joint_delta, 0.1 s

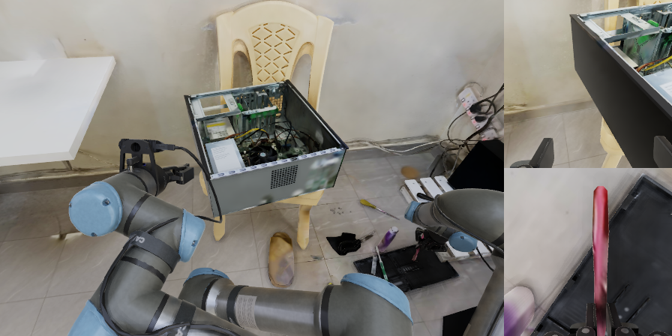R joints -121 -143 -91 -40 99 5, 515 -643 89, 3 14 -99, -59 -80 -13, 12. L joints -14 -31 -128 -92 36 66, 377 293 669, 84 -2 -54, -1 -100 2, 88. Camera -91 49 1167, 69 5 -72, 7 -100 0

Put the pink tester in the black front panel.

R516517456550454705488
